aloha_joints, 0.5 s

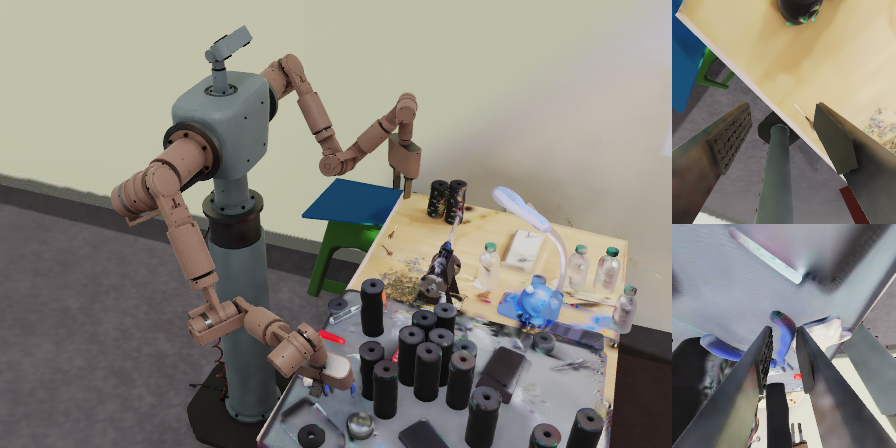R joints -59 73 121 -74 19 124 68, 468 -430 45, -4 42 -91, -100 5 7, 21. L joints -128 -110 86 -103 28 138 -34, 428 392 127, 0 0 -100, 72 -69 0, 59. Camera 869 -1475 1293, -28 78 -56, 94 34 0
[-2.236, -1.926, 1.501, -1.789, 0.496, 2.405, -0.593, 0.72, -1.022, 1.272, 2.110, -1.288, 0.333, 2.164, 1.183, 0.26]

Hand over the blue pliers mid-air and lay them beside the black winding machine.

[-2.216, -1.999, 1.830, -1.795, 0.092, 2.442, -1.626, 0.51, -1.144, 1.491, 2.063, -1.727, 0.335, 2.340, 1.382, 0.00]
